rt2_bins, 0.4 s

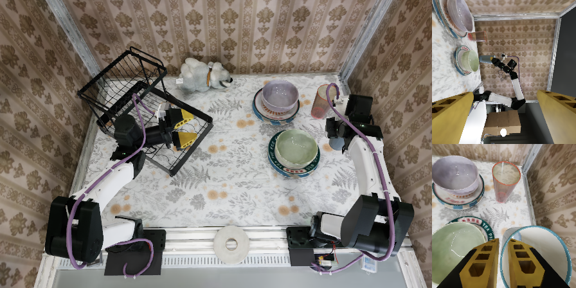R 336 -388 188, 62 -17 -76, -7 -98 16, 11. L 276 97 289, 23 -97 1, 0 1 100, 97. Camera -162 8 948, 50 2 -87, -1 -100 -3

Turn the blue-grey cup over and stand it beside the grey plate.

0 131 114 121 139 141 113 255 128 128 128 128 128 128 1
